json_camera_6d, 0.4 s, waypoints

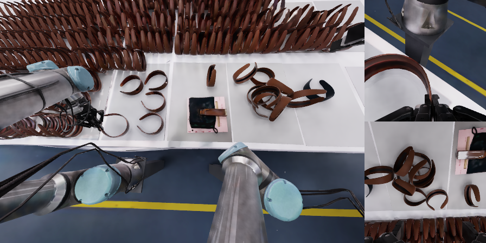R 398 -171 262, 7 -19 98, -100 -6 6, 87. L -434 35 598, 22 75 62, -83 48 -28, 5. Camera 644, -3 -30 -95
{"right": {"position": [0.398, -0.171, 0.262], "rotation": [-0.051, 0.979, 0.196, -0.996, -0.064, 0.060], "gripper": 0.087}, "left": {"position": [-0.434, 0.035, 0.598], "rotation": [0.511, 0.454, -0.729, -0.830, 0.479, -0.284], "gripper": 0.005}}

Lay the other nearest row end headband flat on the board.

{"right": {"position": [0.398, -0.171, 0.262], "rotation": [-0.051, 0.979, 0.196, -0.996, -0.064, 0.059], "gripper": 0.087}, "left": {"position": [-0.425, 0.046, 0.633], "rotation": [0.311, 0.333, -0.890, -0.851, 0.514, -0.105], "gripper": 0.000}}
